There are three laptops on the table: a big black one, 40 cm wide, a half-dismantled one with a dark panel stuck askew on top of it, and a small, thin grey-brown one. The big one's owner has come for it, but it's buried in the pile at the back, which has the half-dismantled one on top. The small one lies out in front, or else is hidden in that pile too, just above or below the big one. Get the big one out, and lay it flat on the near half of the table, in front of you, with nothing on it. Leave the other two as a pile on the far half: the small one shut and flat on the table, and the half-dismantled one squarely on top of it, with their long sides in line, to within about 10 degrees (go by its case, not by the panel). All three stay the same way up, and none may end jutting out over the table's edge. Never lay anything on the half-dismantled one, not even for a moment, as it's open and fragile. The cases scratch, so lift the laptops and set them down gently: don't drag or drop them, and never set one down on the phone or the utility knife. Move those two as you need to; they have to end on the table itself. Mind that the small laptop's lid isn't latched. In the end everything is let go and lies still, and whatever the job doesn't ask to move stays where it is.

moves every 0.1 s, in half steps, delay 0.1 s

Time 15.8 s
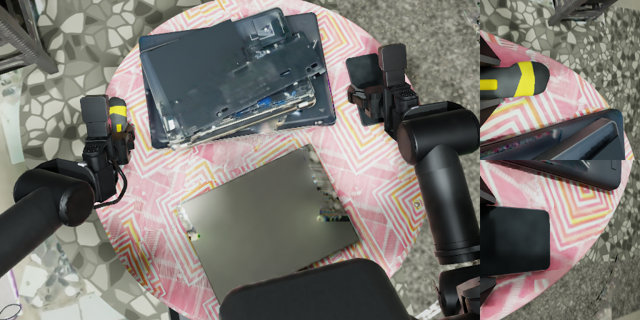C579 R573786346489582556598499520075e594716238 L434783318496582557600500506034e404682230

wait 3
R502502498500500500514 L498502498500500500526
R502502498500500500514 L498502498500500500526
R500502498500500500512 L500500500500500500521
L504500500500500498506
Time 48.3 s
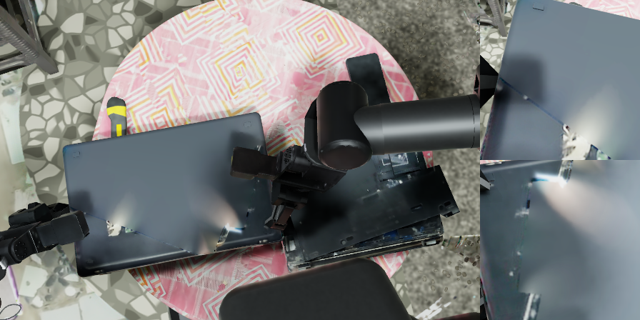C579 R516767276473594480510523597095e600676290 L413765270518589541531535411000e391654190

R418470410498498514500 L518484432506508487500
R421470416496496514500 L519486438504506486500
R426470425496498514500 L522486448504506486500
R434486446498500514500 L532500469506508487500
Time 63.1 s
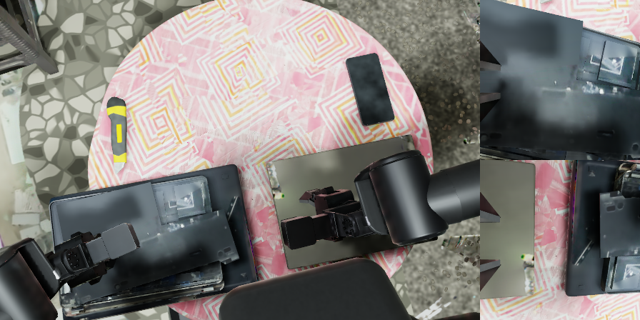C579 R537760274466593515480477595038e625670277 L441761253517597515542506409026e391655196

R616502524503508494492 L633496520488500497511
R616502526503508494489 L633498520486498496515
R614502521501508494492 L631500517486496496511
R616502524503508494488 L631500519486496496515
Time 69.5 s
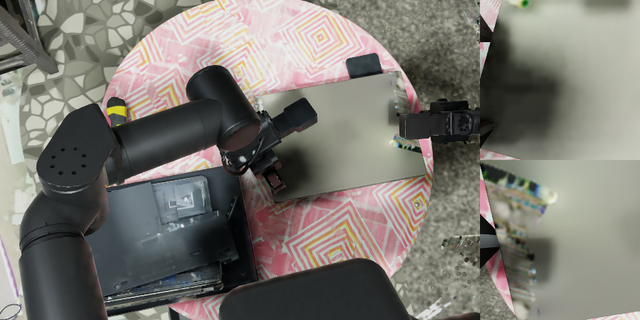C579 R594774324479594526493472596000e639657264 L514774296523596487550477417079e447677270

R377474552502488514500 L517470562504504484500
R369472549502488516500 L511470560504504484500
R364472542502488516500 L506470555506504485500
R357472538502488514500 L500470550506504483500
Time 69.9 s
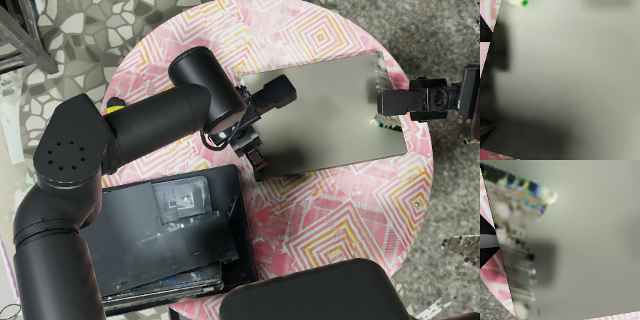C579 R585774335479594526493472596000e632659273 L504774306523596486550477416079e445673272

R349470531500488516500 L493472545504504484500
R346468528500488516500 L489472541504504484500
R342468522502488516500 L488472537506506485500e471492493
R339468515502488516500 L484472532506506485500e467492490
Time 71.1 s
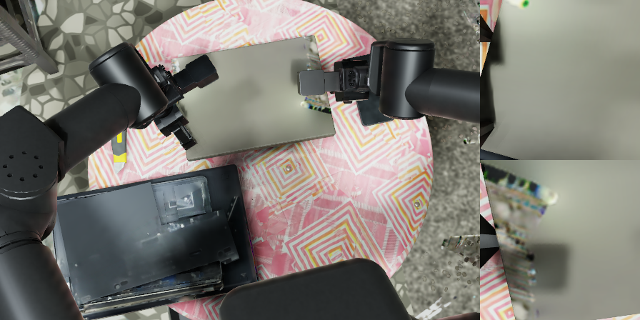C579 R550779344480594526492472596000e609669289 L470780316523597488550477417079e432672267

R416484492500490518500 L572490508502508484500
R418478492500488518500 L572486508504508484500
R416472492500488518500 L569482510504508482500
R416470492500490516500 L571480510504508482500
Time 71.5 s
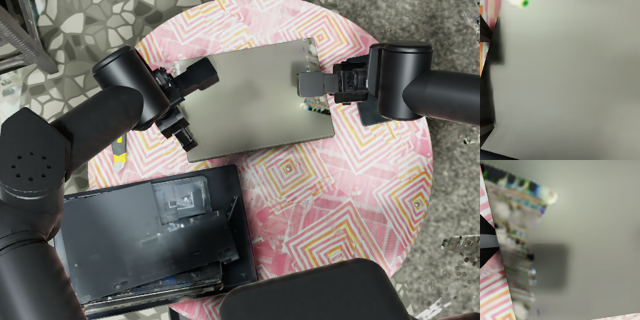C579 R550782345479594526493472596000e608671289 L470782316523596487550477417079e434673267

R417472490500490516500 L569478510504506484500
R417470490500488516500 L569478510504506484500
R417470490500488518500 L572476508504506484500
R417470490500490518500 L572476508502508482500
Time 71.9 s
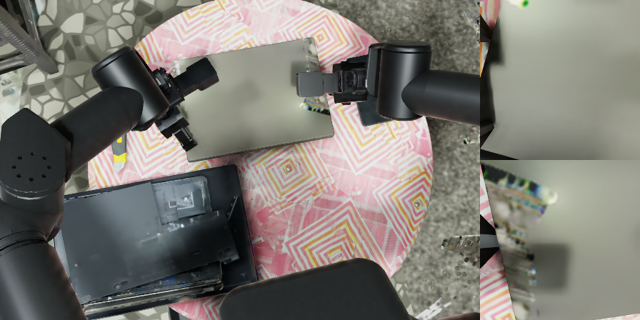C579 R550782345480594526493472596000e608671290 L470783317523597488550478416079e434673267

R419470490500490518500 L572476508502508482500
R419470490500490516500 L571476510504508482500
R418470492502488516500 L571476510504508484500
R424480495502490516500 L561488511504506486500
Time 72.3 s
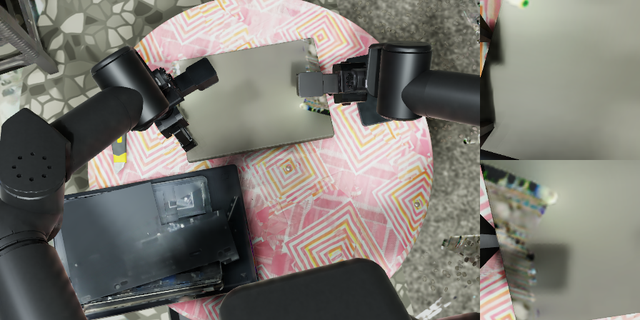C579 R550782345480594526493472596000e608671289 L470783316523596487550477417079e434674267

R432490498500492514500 L551498510504506486500
R448494498501494510500 L538500506503504490500
R464490500501496508500 L526496505501502494500
R487490505501498506500 L507494505500500496500
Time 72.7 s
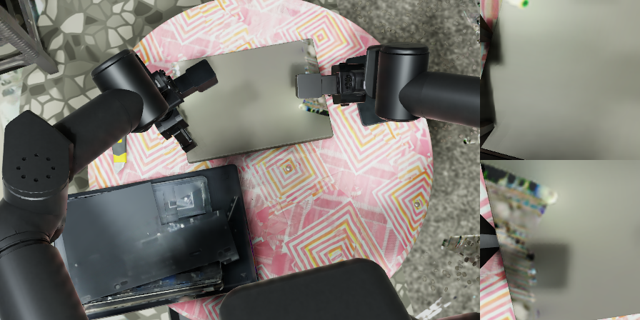C579 R550784345480594527493471596000e607672289 L470785316523596488550477416079e434675267

R507494511502500502500 L490498503502500500500
R515492512 L482496500
R523492511 L476494497
R517462506 L484464500
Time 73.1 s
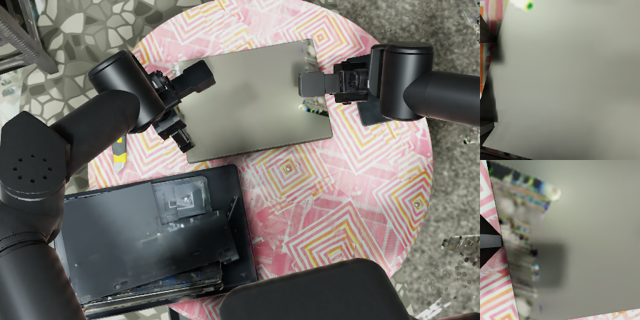C579 R551783346478594527493471595000e608671289 L468785316524596488550478416078e433673266

R506434501 L494432501
R494394501 L496396502
R492374497 L490376497
R462408459500496504514 L460412467510502501488
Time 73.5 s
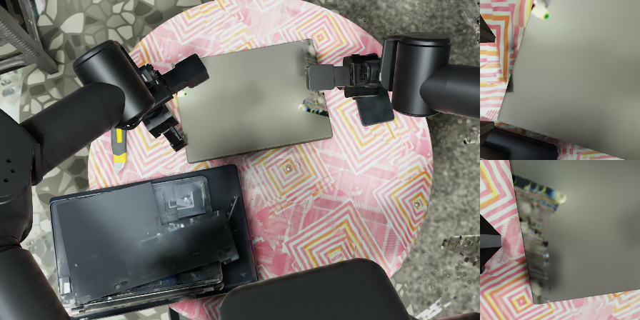C579 R553769344479594526493472596000e614664288 L466770314523596487550477417078e424665264

R437454418497492506509 L429454435520506502488
R426488391495488507514 L412486407518506504480
R426496391495488507508 L414494407518508502486
R429504387493490505514 L416500406518508502481
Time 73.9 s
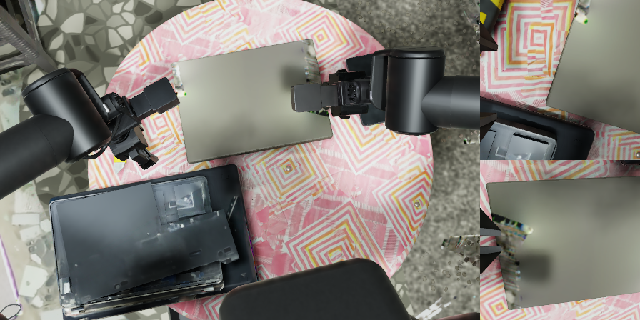C579 R542760328475594524489473596013e617660287 L451762301520598499547490412060e405656248

R425502388495490505510 L415500403518506504487
R425502388495488507514 L417500404518506502481
R425502386495488507510 L416500406518506502486
R429502387495490505514 L415502403516504502480
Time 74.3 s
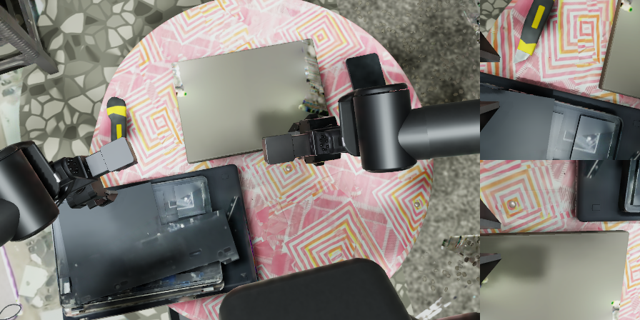C579 R527761306470593519484475595028e612666289 L433762283518598512541504409038e392654220

R427502387493490505510 L417500404518504502486
R425502386493490507514 L417502404518504502481
R425502386493490507510 L419502404518504502487
R437502400493490505511 L423504414514502504488
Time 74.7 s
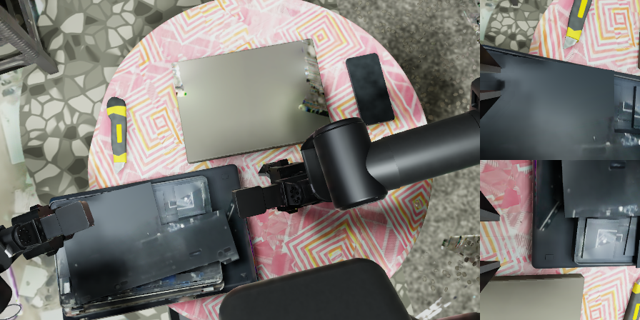C579 R513762283465593514478478595044e602677289 L415762264517595525535518408016e392654188

R445500417495492505507 L430504425512500503493
R461500441498494504507 L449500452510500501491
R471500456 L460502463506498501495
R486500482 L480500486
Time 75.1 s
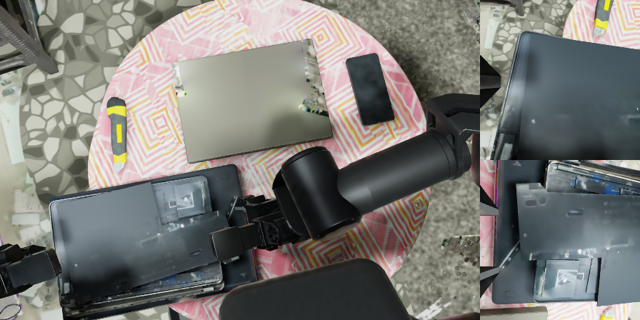C579 R503762268462592510474479594054e593685288 L404763251516593533534526409000e397652171

R495500495e495494505 L491500495
Re499488508
R499498506
hold
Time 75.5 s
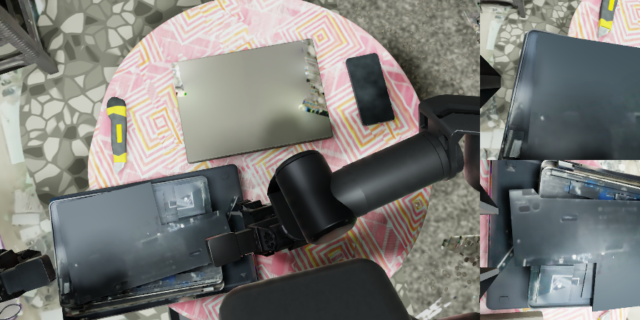C579 R502762266462592509474480594055e591686288 L402763250516593533534527410000e398652170

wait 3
R498528496 L496530502500502502500
R499556492498502502500 L494558501498504502500
R508568483 L494564497496506500500
R508546487 L494542497
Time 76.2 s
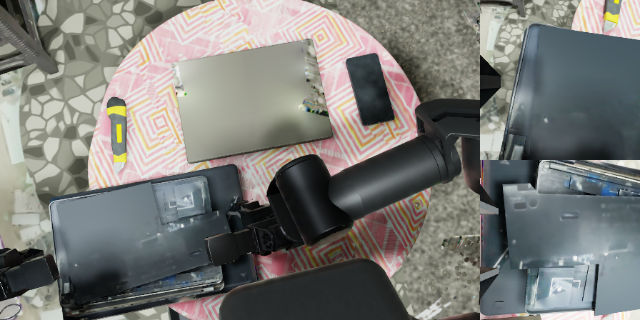C579 R501768266461591510475479594055e590687287 L401770250516593533532527409000e395653175

R503530490 L498530498
R499528494 L502526500
R495524493 L508520501
R487516490 L512514499
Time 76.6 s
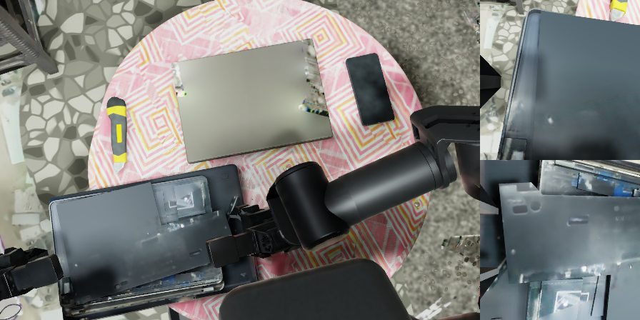C579 R501775265461592509475480595055e590690285 L401776251516593533531527409000e393654183

R483504492 L518508500498500498500
R486496496500500502500 L522502501
R486494498 L518498500500502496500
R484492496499500506500 L516498500
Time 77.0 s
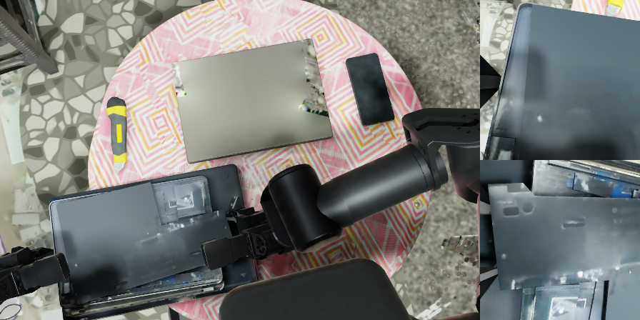C579 R499776264462592509475480595055e587691285 L403777251516593533531526409000e392655184

R482490496499500506500 L522498503
R478486495499500508500 L526498503501504494500
R476484495499500508500 L532496504501506492500
R476484495499500508500 L530496504501504492500
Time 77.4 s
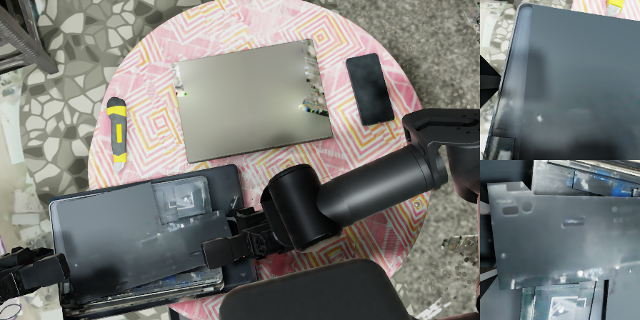C579 R499776264462592509475480595055e587691285 L403777251516593533531527409000e392655184

R478486495499500508500 L530496504501504492500
R478486495499500508500 L530496504501504494500
R478486495499498506500 L530496504501504494500
R478484495499498506500 L530496504501504492500
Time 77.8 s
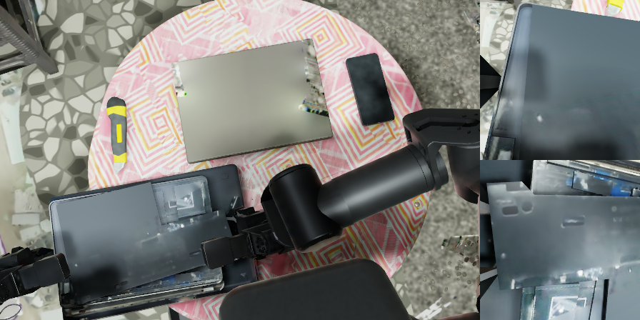C579 R499776264461592509475480595055e587691285 L403777251516593533531527409000e392655184

R478486495501500506500 L530496504501504492500
R478486495501500508500 L530496504501504492500
R476484495499498508500 L530496504501504494500
R478484495499498508500 L530496504501504494500
